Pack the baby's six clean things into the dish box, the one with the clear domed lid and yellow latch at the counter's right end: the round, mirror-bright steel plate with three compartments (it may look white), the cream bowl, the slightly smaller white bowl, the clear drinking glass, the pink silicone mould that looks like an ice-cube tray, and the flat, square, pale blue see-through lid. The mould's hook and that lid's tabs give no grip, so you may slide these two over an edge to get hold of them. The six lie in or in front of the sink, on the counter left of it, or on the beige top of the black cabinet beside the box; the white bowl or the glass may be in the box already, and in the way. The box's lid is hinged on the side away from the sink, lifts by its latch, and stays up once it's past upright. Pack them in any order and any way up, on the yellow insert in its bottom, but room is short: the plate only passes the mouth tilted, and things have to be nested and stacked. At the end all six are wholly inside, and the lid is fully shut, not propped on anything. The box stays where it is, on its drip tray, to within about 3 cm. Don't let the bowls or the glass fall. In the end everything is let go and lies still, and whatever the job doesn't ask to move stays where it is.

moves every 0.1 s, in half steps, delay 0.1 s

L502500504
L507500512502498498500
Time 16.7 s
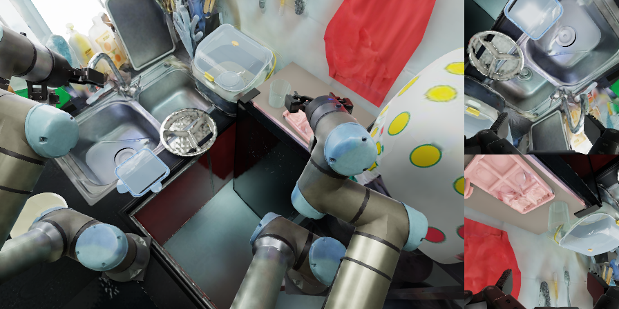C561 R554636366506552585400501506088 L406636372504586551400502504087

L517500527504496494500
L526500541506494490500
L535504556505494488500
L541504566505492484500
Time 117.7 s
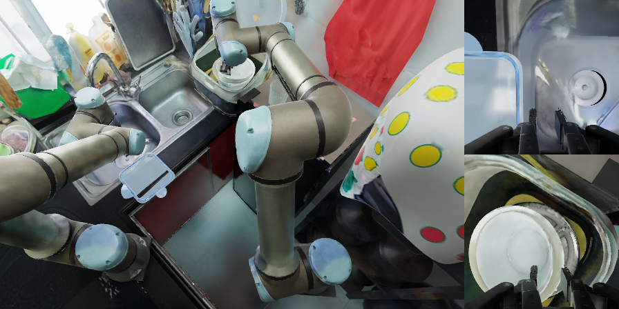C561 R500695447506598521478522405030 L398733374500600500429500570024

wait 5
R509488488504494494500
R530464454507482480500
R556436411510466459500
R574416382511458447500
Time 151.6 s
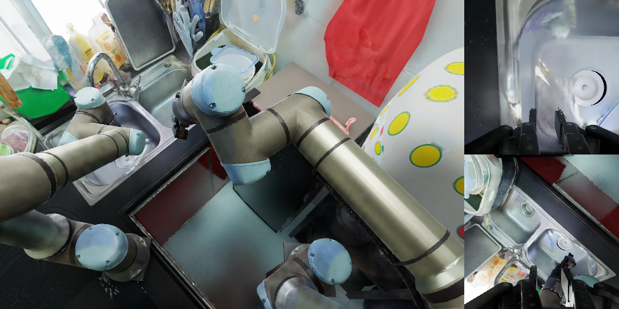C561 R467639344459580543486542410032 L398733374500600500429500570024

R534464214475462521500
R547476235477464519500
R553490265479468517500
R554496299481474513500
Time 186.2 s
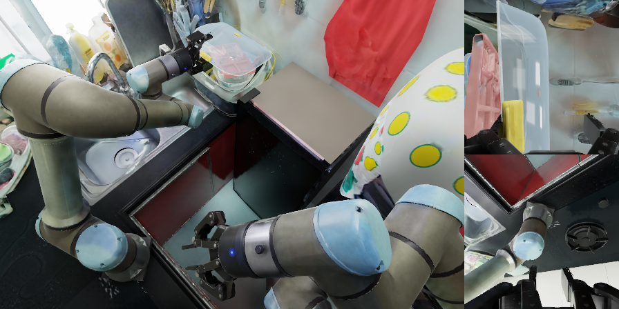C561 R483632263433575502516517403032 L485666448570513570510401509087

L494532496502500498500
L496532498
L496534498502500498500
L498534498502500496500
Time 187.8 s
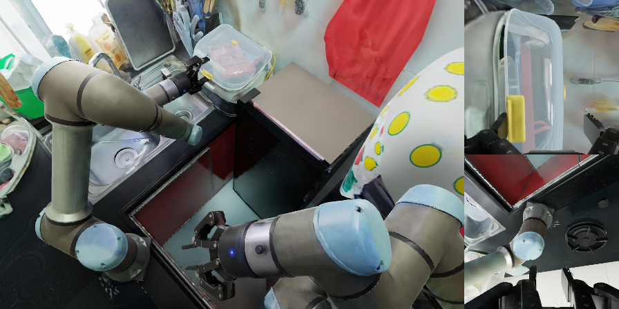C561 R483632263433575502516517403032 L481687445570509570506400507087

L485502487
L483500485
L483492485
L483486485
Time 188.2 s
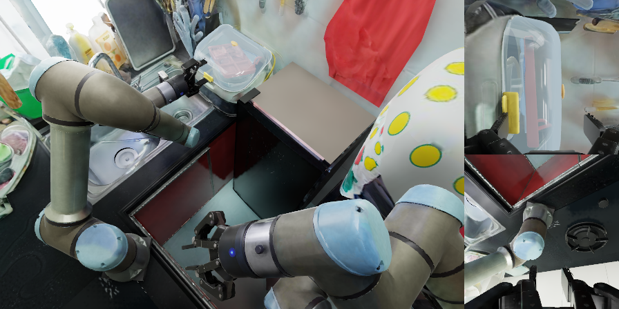C561 R483632263433575502516517403032 L479687443570509570506400507087

L483476485
L487470489
L490468491
L490470491
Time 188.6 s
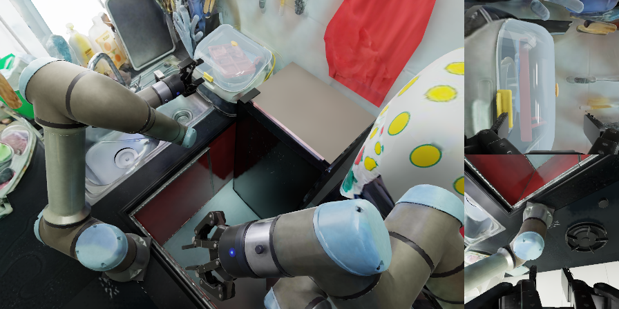C561 R483632263433575502516517403032 L476684440570509570506400507087

L492482494
L498492498
hold
hold
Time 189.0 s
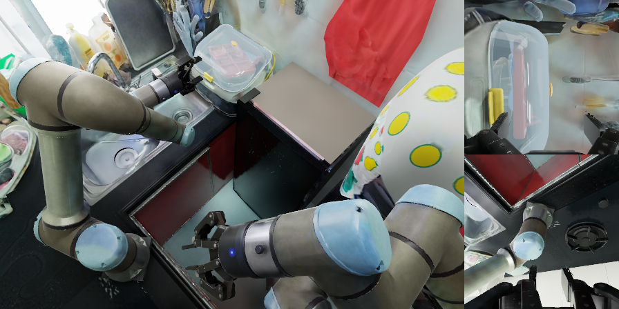C561 R483632263433575502516517403032 L475681439570509570506400507087

L479492483
L443482445
L426476428
L452482450
L485492485
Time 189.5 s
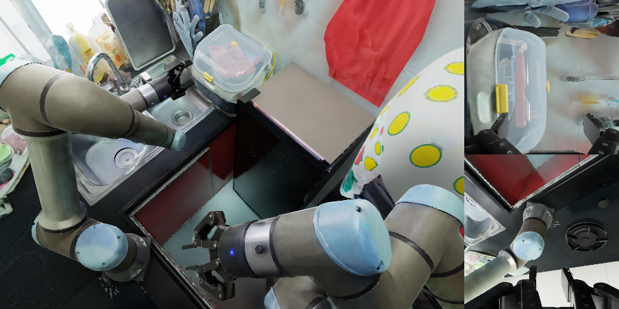C561 R483632263433575502516517403032 L467678431570509570506400507087

hold
hold
hold
hold
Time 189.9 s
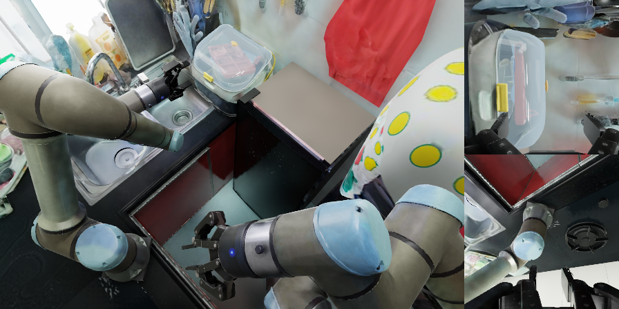C561 R483632263433575502516517403032 L466678430570509570506400507087

hold
hold
hold
hold
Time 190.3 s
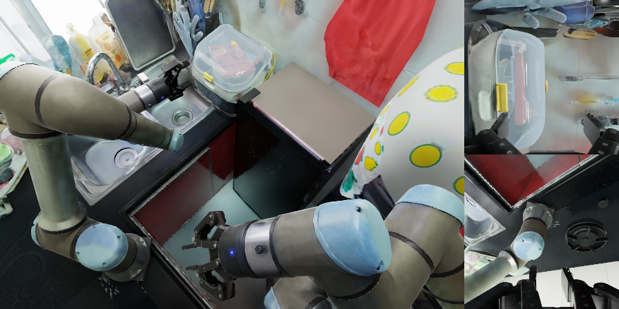C561 R483632263433575502516517403032 L466678430570509570506400507087

hold
hold
hold
hold
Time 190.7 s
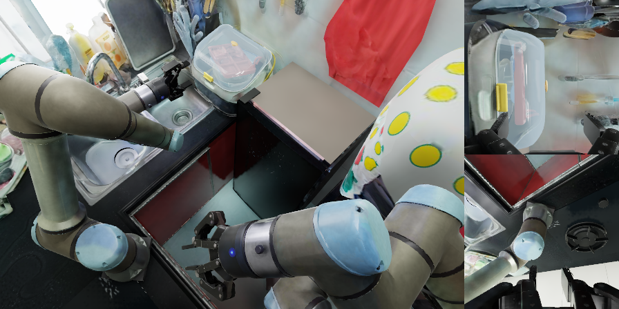C561 R483632263433575502516517403032 L466677429570509570506400507087

done
